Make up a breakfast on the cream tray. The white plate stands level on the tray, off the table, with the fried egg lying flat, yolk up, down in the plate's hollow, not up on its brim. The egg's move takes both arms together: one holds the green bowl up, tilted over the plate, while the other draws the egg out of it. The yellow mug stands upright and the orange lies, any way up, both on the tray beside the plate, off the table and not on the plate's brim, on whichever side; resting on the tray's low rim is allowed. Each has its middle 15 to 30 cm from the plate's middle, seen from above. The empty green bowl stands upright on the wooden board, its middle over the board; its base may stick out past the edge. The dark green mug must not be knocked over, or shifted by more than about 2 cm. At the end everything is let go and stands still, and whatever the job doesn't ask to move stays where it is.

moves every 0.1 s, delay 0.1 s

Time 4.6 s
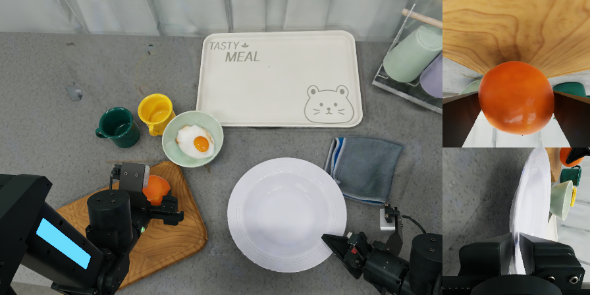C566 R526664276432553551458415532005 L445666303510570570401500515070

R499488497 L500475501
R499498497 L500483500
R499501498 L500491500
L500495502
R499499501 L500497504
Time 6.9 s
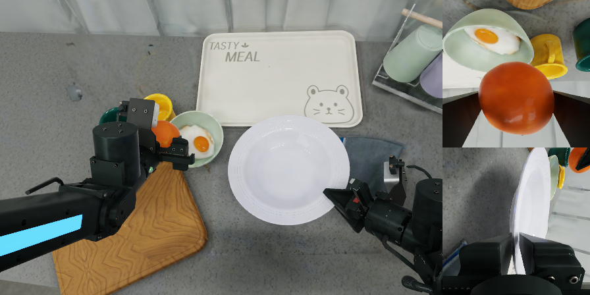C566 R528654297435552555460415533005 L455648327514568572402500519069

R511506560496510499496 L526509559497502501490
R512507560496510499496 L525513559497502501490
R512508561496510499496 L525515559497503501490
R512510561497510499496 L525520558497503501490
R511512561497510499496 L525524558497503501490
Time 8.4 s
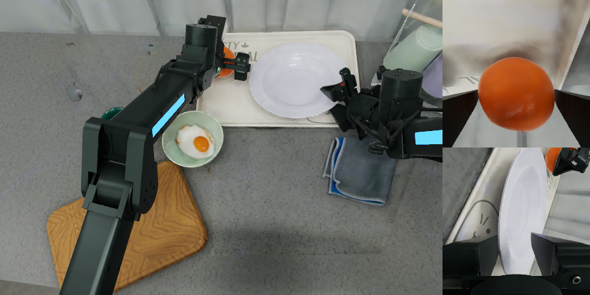C566 R535667352448555566468416545042 L480672387520569569404500527085

R504508499498502499531 L500510496
R504509499498502499515 L500508497
R504508499498502499500 L500508497
R504507499498502499500 L500506498
R504505500 L500503499
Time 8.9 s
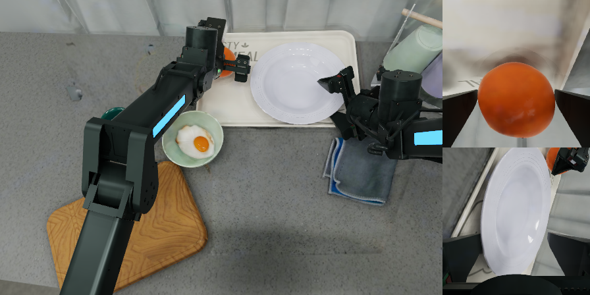C566 R535668352448555566469416545079 L480674386519570569404500528086

R503504500
R502502499
hold
hold
hold
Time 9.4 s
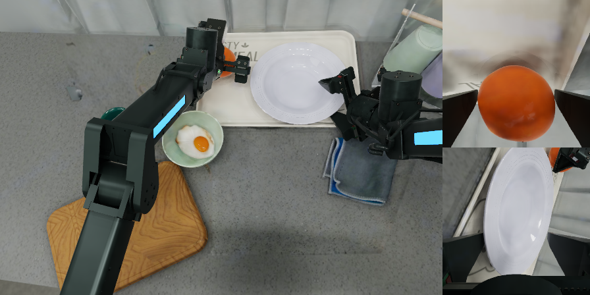C566 R536669352449556566469417546079 L480674386519570569404500528086

R505495493 L498492491
R510490487 L496482483
R515482484 L494465479
R515477482 L494452479504500499500
R512480484 L495456474504497498500
R509483487502498500500 L496465469503495498500
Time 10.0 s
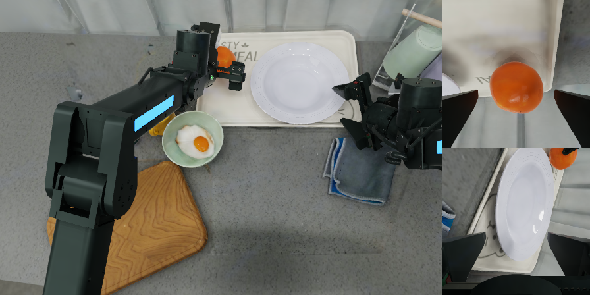C566 R542664344451557565470418549079 L477665375519572567404500527086

R504489493 L496469465504484496490
R500494498 L495468462505474494490
R498496500 L494467465507466493484
R498496500 L493469467507463492489
R498497500 L490473468506461492485
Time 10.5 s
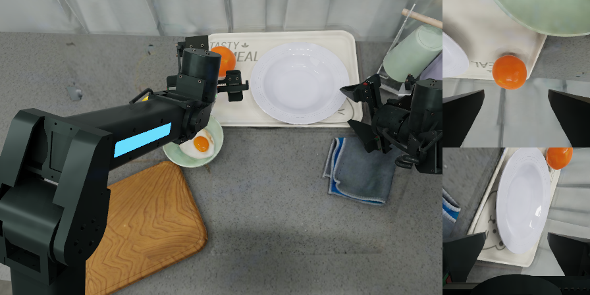C566 R544662342450557566470418548079 L475652356499568573400504495070

R498497500 L489477466505461492490
R498497500 L488479465504461492485
R498497500 L488481464504461493489
R499498500 L487480463504461493486
L487480461505461493491
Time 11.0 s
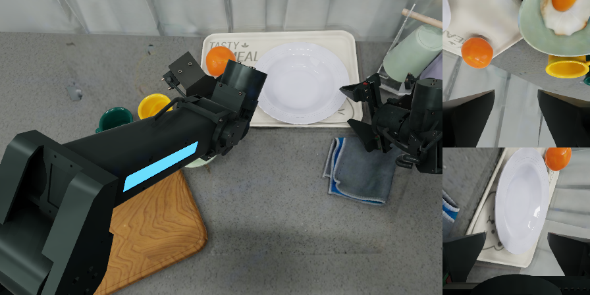C566 R544661342450556566469417547079 L473643341464566566421517441046

L486480458505460494493
L485480455504460495500
L483485452502464496500
L482487450502467497500
L485493460502475498500
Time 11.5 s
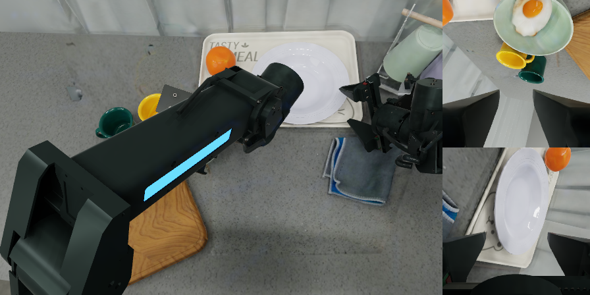C566 R544661342449556565469417547079 L469634322438568540474530408037

L487500469500482499500
L491501482500491500500
L493499491499496501500
L495497496
L496496497
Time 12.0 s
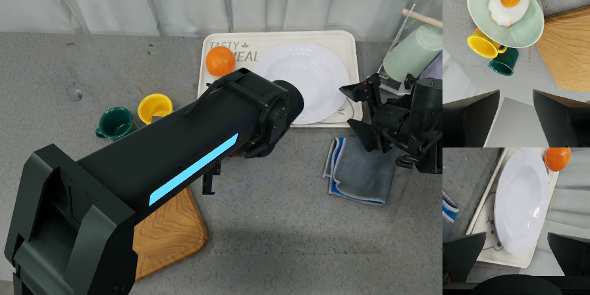C566 R544661342449556566469417547079 L467635315435569531489532406037

L496496496
L496496496
L497497497
L498498498
L498498499
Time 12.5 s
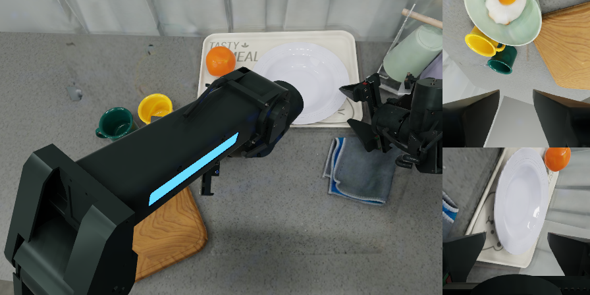C566 R544661342449556566469417547079 L466634314434569530489531405037

L499498500
hold
hold
hold
L501508500
L502517500
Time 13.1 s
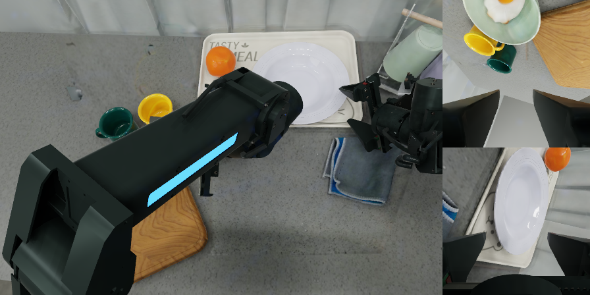C566 R544661342449556566469417547079 L466634314434569530489531405037

L502533501
L501545501
L500546502
L500541503
L497536504
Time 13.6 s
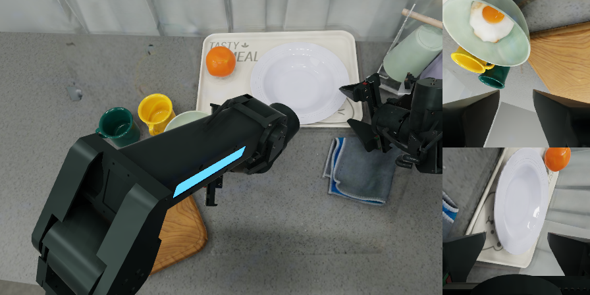C566 R544661342449556566469417547079 L466650313433568530489531405037

L493533505
L491531506
L491531506
L492528504
L493524504
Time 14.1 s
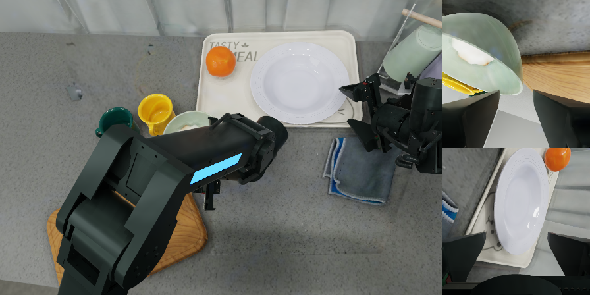C566 R544661342449556566469417547079 L462665315434569530490531406037

L496515503500502501464
L498508501500501501464
L499504500499501501479
L499503500
L499503499
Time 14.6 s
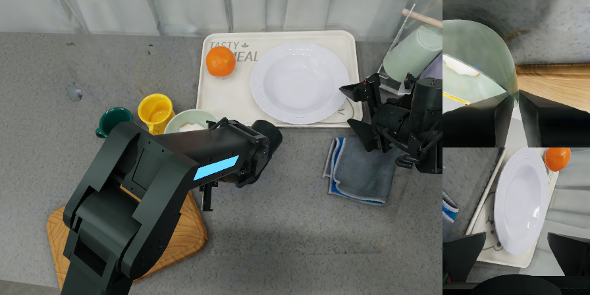C566 R544661342449556566469417547079 L461668316434569531489532406005

L499503499
L499490499
L500476499
L499468498
L500466501
